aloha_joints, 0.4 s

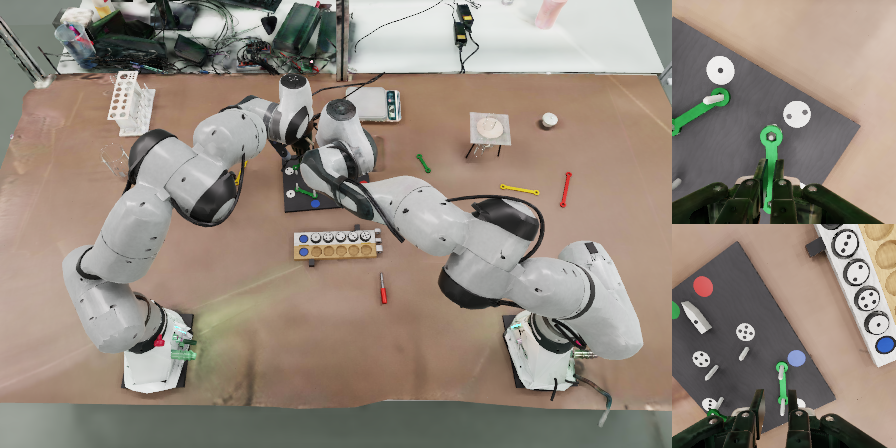R joints 96 51 -57 -90 51 125 142, 432 72 149, 11 14 -98, -91 42 -4, 23. L joints -57 42 24 -95 -22 132 -148, 554 141 59, 0 0 -100, 81 59 0, 9. Camera -300 28 1286, 45 0 -89, 0 -100 0
[-0.988, 0.734, 0.422, -1.665, -0.392, 2.306, -2.580, 0.10, 1.681, 0.887, -0.996, -1.567, 0.885, 2.173, 2.484, 0.26]

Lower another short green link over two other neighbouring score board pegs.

[-0.979, 0.777, 0.415, -1.642, -0.411, 2.323, -2.571, 0.00, 1.681, 0.887, -0.996, -1.567, 0.885, 2.173, 2.484, 0.26]
